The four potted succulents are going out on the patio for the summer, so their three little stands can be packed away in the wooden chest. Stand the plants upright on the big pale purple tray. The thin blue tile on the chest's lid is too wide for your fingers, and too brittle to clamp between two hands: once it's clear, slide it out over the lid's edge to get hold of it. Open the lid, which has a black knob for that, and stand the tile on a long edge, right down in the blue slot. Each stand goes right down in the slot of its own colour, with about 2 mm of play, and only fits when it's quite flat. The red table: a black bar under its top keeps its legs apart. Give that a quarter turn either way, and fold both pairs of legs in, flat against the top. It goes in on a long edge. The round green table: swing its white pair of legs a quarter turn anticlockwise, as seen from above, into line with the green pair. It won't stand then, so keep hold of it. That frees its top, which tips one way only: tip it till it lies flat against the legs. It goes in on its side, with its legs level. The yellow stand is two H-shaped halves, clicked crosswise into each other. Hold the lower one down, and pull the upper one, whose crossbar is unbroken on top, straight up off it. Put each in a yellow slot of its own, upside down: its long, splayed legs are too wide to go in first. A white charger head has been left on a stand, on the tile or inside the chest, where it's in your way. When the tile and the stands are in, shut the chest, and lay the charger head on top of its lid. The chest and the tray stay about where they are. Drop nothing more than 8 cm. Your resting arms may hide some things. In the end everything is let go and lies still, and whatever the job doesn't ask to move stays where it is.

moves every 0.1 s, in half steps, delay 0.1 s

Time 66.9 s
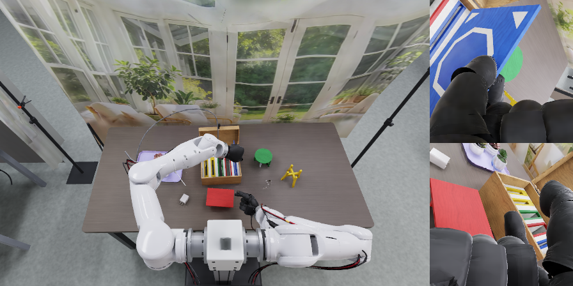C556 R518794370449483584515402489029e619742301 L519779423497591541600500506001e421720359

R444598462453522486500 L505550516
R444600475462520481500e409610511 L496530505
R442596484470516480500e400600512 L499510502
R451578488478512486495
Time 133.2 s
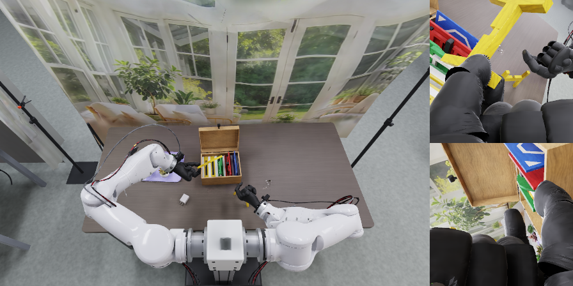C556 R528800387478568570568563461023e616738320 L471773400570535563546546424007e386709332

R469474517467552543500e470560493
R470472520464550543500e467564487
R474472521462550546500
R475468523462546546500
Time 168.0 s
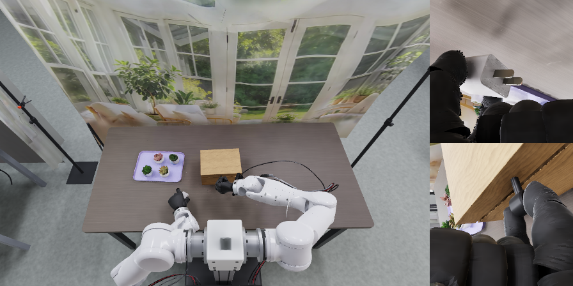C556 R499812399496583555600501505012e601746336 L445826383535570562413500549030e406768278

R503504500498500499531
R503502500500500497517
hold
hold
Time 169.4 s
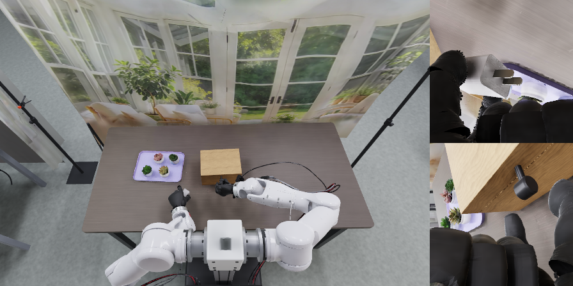C556 R501808393497584554600500506038e605743333 L448820385547563561421498562030e400764279

R618430520503502500511 L552422534521562499490
R624428529503502500508 L556424545515564507490
R630430534503502500511 L569422565509564514490
R629430536503502500508 L576426578504560521490
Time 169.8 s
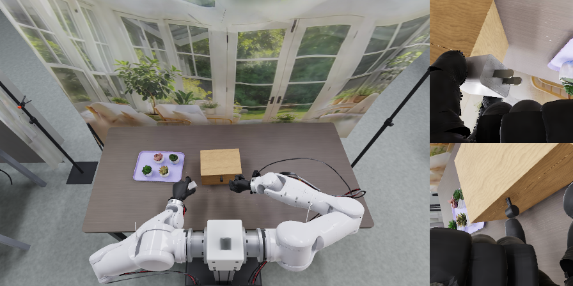C556 R522795395497584554600500506051e617731322 L460806392571557541456490589030e389754289

R625434535503502500511 L584434594498548519490
R622436535503504500508 L584448604493538520490
R599448528501504498507 L590462609487528513490
R580458523 L589472614485518506490
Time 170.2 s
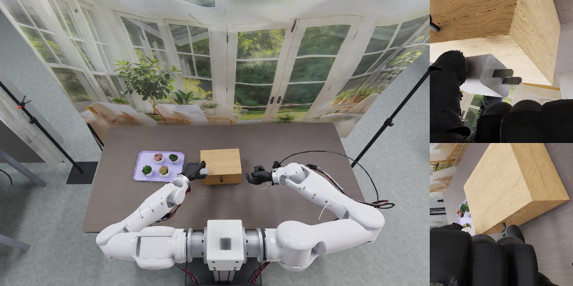C556 R545783400497584554600500506064e624721312 L478796409572568513489492599030e393754308

R542476514 L576500595486510502490
R518490509 L561520579487506500490
L528546542490502500490
L508550516
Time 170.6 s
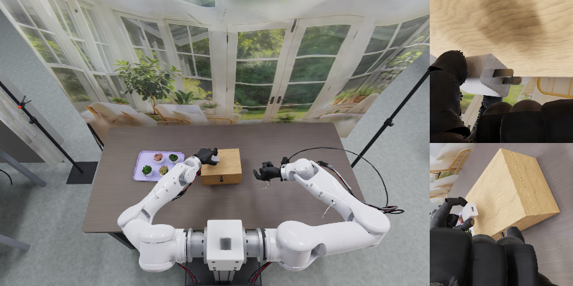C556 R553779402498584554600499505066e625718309 L492797426572569501497501600030e407759327

L497544500
L500530497
L501512498
L500504500
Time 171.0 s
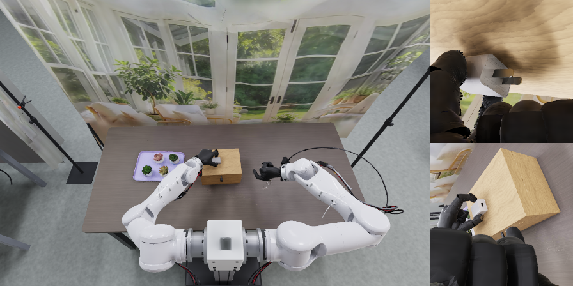C556 R553779402498584554600500505066e625718309 L492803427572569501497502600030e410760328

L501502498500500500528
L501502498500500500528
L501502498500500500518
hold
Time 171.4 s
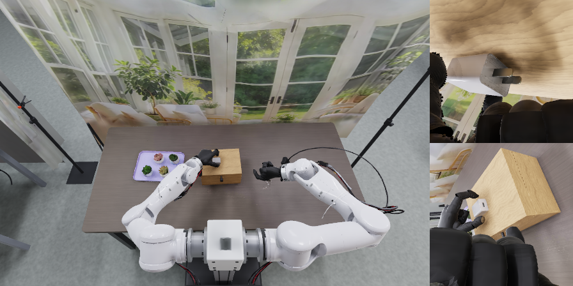C556 R553779402498584554600500505066e625718309 L492803428572569501497502600052e410760328

hold
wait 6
L500474500
L500450500
L480426493
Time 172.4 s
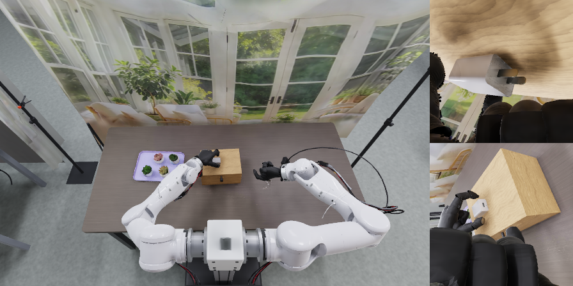C556 R553779402498584554600500505066e625718309 L492802427572569500497503600052e408760327

L460416487
L435418473503500500510
L424420462503500500510
L422432461502500501509
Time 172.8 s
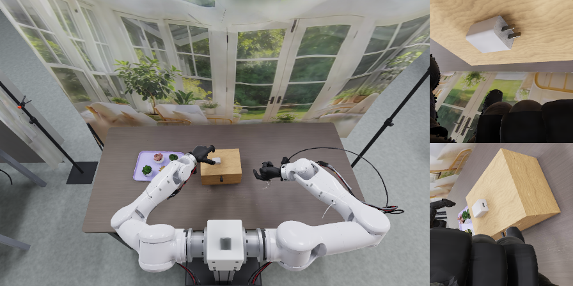C556 R553779402498584554600500505066e625718309 L484786422573569500497503600059e399754324

L434436465502500501505
L448450473502500501505
L459460478
L477478487
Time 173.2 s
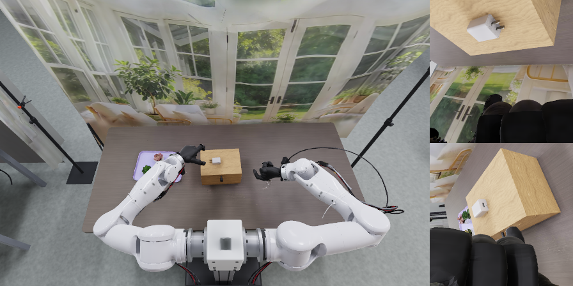C556 R553779402498584554600500505066e625718309 L472776416572569501497502600067e389746316

L490492497
L500498500
hold
hold
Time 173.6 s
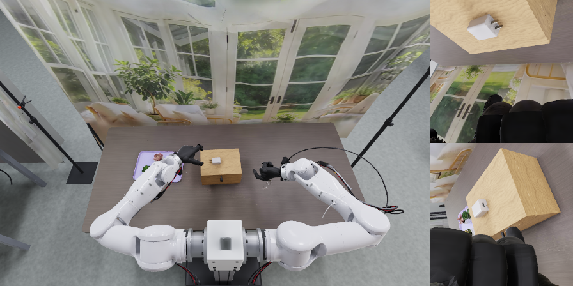C556 R553779402498584554600500505066e625718309 L470774415572569501497502600067e387744314

hold
hold
hold
hold
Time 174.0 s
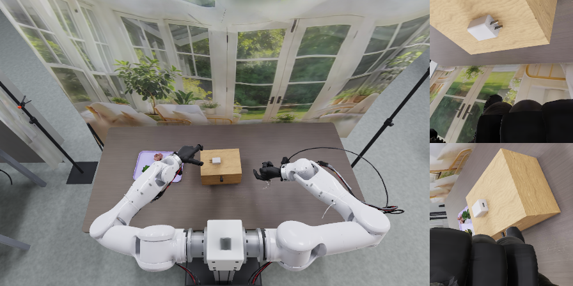C556 R553779402498584554600500505066e625718309 L470774415572569501497502600067e387744314

hold
hold
hold
hold
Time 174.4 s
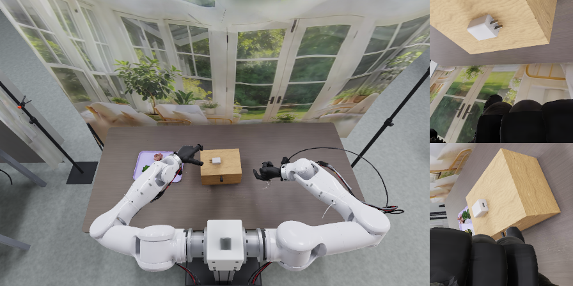C556 R553779402498584554600500505066e625718309 L470774415572569501497502600067e387744314

hold
hold
